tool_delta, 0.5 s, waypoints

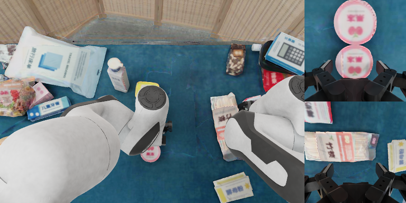R 303 730 179, -1 100 -1, 14 -1 -99, 85. L 5 831 202, 0 100 -1, -100 0 3, 85. Camera 873, 1 93 36, 100 -1 0

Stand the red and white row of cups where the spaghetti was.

R500499501500500501501 L497498515501499499496
